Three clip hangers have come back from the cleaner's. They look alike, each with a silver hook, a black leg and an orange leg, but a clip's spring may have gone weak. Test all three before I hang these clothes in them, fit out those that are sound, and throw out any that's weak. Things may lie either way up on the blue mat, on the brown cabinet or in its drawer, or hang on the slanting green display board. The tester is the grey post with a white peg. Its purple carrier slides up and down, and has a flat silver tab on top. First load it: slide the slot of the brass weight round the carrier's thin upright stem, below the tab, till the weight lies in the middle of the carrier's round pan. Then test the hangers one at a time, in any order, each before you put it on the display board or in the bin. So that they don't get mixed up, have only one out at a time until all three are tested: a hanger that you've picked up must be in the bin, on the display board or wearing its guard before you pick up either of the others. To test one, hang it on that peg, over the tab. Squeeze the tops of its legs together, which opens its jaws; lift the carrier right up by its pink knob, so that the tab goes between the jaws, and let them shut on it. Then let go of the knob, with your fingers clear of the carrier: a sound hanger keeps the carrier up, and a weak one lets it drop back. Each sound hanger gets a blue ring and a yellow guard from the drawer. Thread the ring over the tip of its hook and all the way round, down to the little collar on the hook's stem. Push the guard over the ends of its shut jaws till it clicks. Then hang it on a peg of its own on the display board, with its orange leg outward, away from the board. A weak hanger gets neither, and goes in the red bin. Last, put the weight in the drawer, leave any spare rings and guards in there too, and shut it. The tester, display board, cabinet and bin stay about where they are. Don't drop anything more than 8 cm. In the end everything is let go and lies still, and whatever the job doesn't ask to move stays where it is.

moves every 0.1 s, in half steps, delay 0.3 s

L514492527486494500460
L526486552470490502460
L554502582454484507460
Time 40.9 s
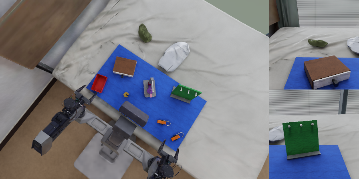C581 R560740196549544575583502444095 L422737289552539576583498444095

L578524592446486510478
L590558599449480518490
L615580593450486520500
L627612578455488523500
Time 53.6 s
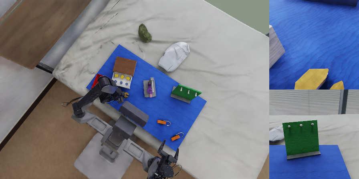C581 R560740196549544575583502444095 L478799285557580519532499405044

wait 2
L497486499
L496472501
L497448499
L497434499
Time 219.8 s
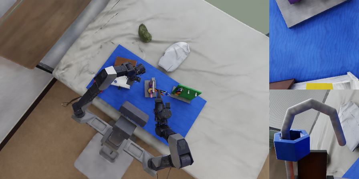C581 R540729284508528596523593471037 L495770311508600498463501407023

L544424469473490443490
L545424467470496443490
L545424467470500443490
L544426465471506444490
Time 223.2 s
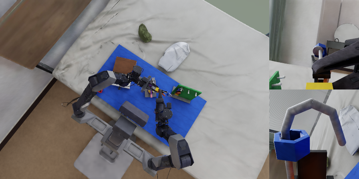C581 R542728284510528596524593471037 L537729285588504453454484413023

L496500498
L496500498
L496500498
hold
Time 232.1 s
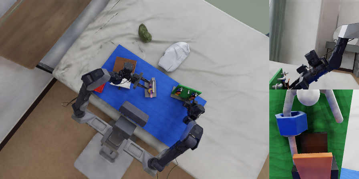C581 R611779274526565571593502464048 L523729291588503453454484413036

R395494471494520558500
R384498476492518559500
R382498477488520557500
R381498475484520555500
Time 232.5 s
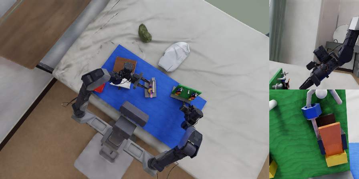C581 R598774265515572568585525454048 L523729291588503453454484413036

R377498473479520554500
R378500470475522551500
R373502471472524548500
R370502470469524546500
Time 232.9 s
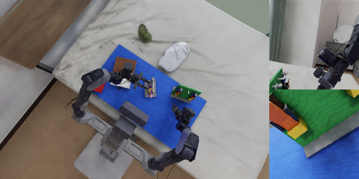C581 R575776260494580559559551437048 L523729291588503453454484413036

R366504468463522542500
R366506468461522539500
R361508467458524534500
R360510465454524529500
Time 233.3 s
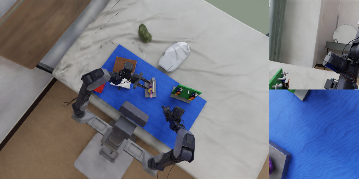C581 R551778254475586544525549417048 L523729291588503453454484413036

R362512466454520522500
R368510470455520516500
R394510476465514509500
R417508482475508505500
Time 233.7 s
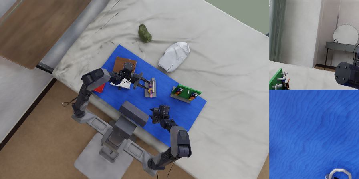C581 R526780247461589523495523403048 L523729291588503453454484413036

R457504491487504502500
R482500498
R497498502
R498498504
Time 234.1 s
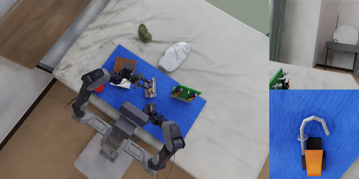C581 R508781242457590508483500401048 L523729291588503453454484413036

R498498504
R498498504
R498496504
R498496504
R498498504
R499498503
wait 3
R497524502503500501508
R495550503503500501508
R495568496497500499505
R496570491
R497556495
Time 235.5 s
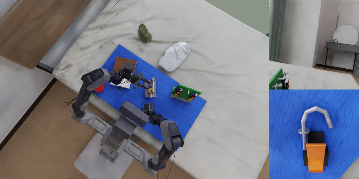C581 R505783244456589509483502402054 L523729291588503453454484413036

R495544493
R494536495
R493534497
R497524495
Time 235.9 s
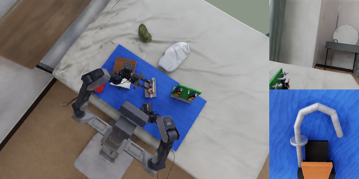C581 R503793244457590508484501401056 L523729291588503453454484413036

R499512496
R503504498
R503502501
R503502501
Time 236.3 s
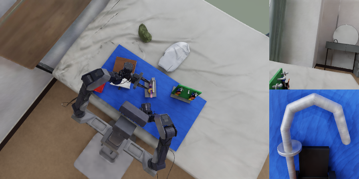C581 R502799243457590507484500401056 L523729291588503453454484413036

R504502499
R504502499
R504502499
R503502498
R504502499
R503502501
R504502499
R503502498
R504502499500502500460
R504502499500502500460
R503502498500500500460
R505502497500500500464
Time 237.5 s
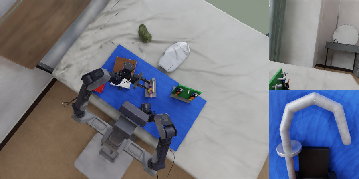C581 R501799244457590507484500401050 L523729291588503453454484413036

R503502498500502500464
R503502498500502500464
R503502498
R503502498
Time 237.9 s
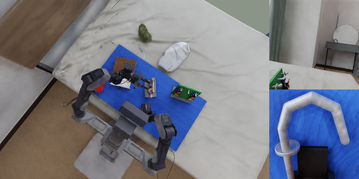C581 R501799244457590508484501401037 L523729291588503453454484413036

R505486497
R506472498
R508452497
R509434506
R506432508
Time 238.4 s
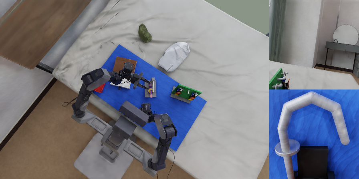C581 R501799244457590508484501401037 L523729291588503453454484413036

R504436512
R503460508
R500478507
R499492506
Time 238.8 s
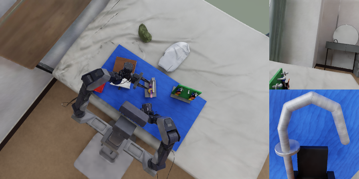C581 R503790242457590505484498401037 L523729291588503453454484413036

R498494504
R498494504
R498494504
R499494503
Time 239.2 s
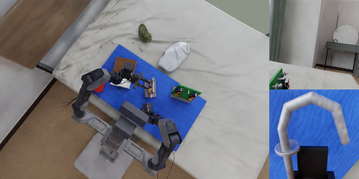C581 R504786242457590507483499401037 L523729291588503453454484413036

R499494503
R499494503
R499494503
R499494503
R499496503
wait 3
R507494510514488495490 L487532499507482510514
R515490519527476493490 L474564498514464520514
R523480530541468489490 L457592491519454531508
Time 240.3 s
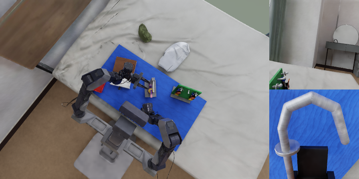C581 R504785243457590507483500401037 L523729291588503453454484413036

R533480531546462485490 L452602487525450536500
R535476534549462483490 L457592483523460533500
R538478534549464479490 L466578482517470527500
R542480532548466474490 L482544488509486516500
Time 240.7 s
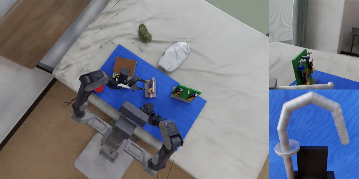C581 R506783247460590518504522403037 L518743294596522482483491402049

R542480532547466473490 L493522486500500507500
R542480532546466468490 L498504494
R543480534544468465490 L499502496
R542480532542470462490 L499502496
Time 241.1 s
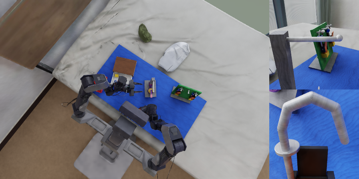C581 R511778254464586536533548419037 L513755293593537503503500400049

R543480534542472459490 L499504496
R542482532541474457490 L499504496
R540486530537476455490 L499502496
R540488530534476450490 L499502496
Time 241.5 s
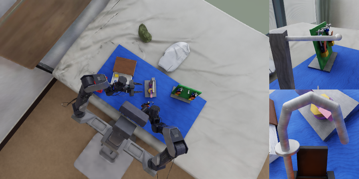C581 R518773262473577558568557455037 L513755292593537502503500400049

R540488530533478448490 L499502496
R540490530531482447490 L499504496
R541492528529484446490 L499502496
R534498521521488456490 L499502496
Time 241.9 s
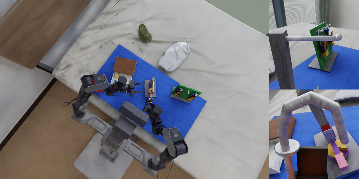C581 R524766270484564575591538486037 L513755292593537502503500400049

R529502517515492465490 L499502496
R519508506505498479490 L499504496
R512512499498502494490 L499504496
R508510497
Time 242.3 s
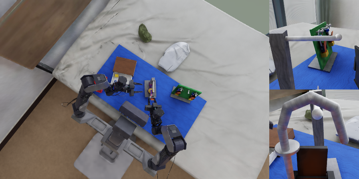C581 R530762276495551586600506502037 L513755292593537502503500400049

R508508497
R508508497
R508508497
R509506499
